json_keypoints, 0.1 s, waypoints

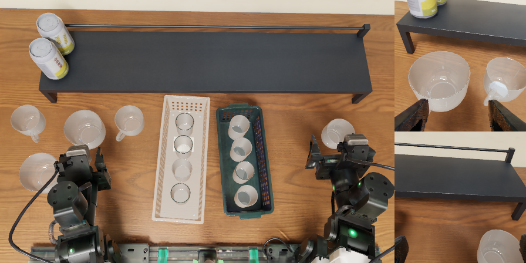R 274 -291 181, 95 0 -30, 2 -100 8, 92. L 242 294 145, 91 12 -39, 14 -99 3, 51. Camera 45 52 928, 31 -2 -95, 0 -100 3
{"right": {"points": [160.0, -290.8, 217.3, 273.0, -235.1, 176.5, 275.7, -346.7, 185.4]}, "left": {"points": [132.3, 280.1, 191.6, 246.9, 259.2, 146.0, 237.0, 329.1, 143.8]}}

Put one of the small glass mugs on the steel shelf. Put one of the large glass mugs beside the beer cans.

{"right": {"points": [214.6, -340.9, 238.6, 300.1, -267.4, 169.2, 325.7, -376.2, 176.0]}, "left": {"points": [153.3, 315.0, 226.7, 254.5, 310.4, 153.5, 233.1, 376.8, 153.0]}}
